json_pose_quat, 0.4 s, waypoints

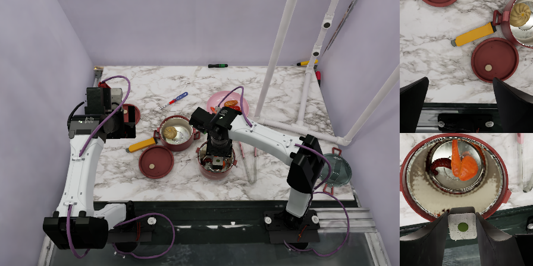R 205 -32 131, 20 -8 -98, -15 -99 5, 38. L 259 310 225, 57 1 -82, 2 -100 0, 86. Camera -169 51 972, 49 -2 -87, -1 -100 1
{"right": {"position": [0.205, -0.032, 0.131], "rotation": [0.032, 0.991, -0.072, 0.105], "gripper": 0.038}, "left": {"position": [0.259, 0.310, 0.225], "rotation": [0.004, -0.955, -0.008, -0.298], "gripper": 0.086}}

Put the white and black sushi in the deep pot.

{"right": {"position": [0.213, -0.020, 0.064], "rotation": [0.012, 0.990, -0.074, 0.116], "gripper": 0.030}}
